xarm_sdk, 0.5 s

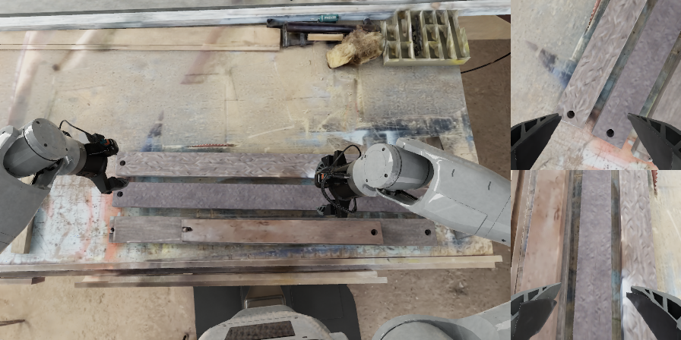R 298 -166 119, 4 40 -92, 99 -11 0, 79. L 403 333 124, 10 -20 -98, -94 -35 -3, 78. Camera 169 -16 911, 24 1 -97, -9 -100 -3
right.set_servo_cartesian([298.0, -165.6, 119.2, 179.8, -23.4, 84.0])
right.set_gripper_position(850)
left.set_servo_cartesian([402.8, 332.6, 124.3, -178.4, -12.6, -70.0])
left.set_gripper_position(840)

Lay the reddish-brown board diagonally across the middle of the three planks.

right.set_servo_cartesian([278.1, -140.6, 115.0, 179.6, -24.0, 84.2])
left.set_servo_cartesian([396.4, 362.6, 126.7, -178.1, -13.2, -63.7])
left.set_gripper_position(850)
